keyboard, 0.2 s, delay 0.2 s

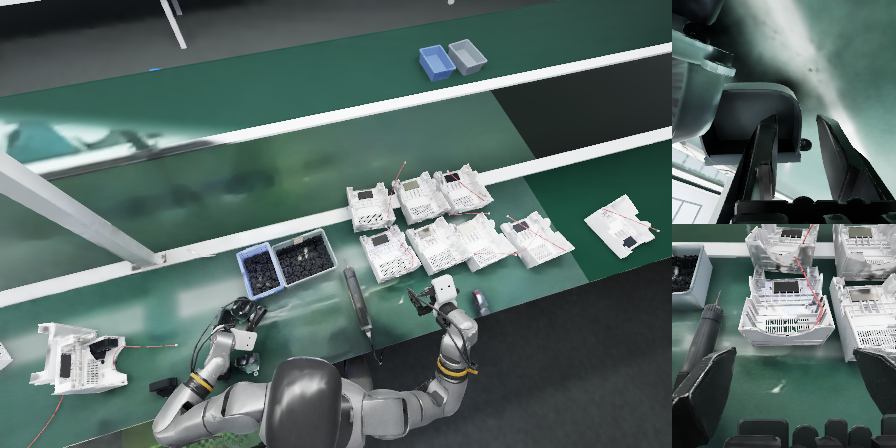R 257 858 216, -29 61 73, 94 4 34, 82. L -319 1010 120, -31 89 32, -26 25 -93, 25. Camera 1031, 2 91 42, 100 -2 0

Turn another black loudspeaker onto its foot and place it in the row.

L> a1 r1 w1 x25
